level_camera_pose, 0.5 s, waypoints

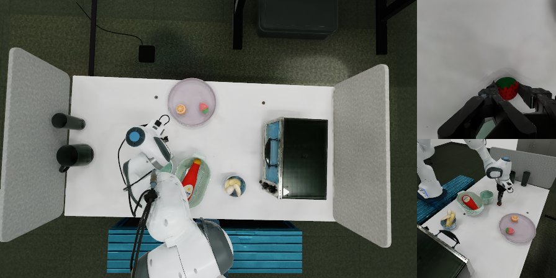R -229 1045 23, 1 100 0, 97 -1 22, 36. Camera 1065, 3 100 4, 100 -3 0
R443761256501600500597499522036

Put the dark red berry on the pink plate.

R450748262500600500591500541000
